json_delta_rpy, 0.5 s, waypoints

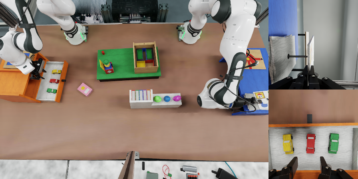R 437 -650 153, 0 0 -100, 100 -4 0, 50. L 664 759 255, 0 100 -1, 0 1 100, 5. Camera 853 32 1049, -32 -1 -95, 0 100 -1

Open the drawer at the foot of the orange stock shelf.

{"right": {"position": {"x": 0.0, "y": -0.2, "z": 0.1}}, "left": {"position": {"x": -1.8, "y": 0.9, "z": -17.9}, "rotation": {"roll": 0.2, "pitch": 0.0, "yaw": 0.2}, "grip": 0.00}}
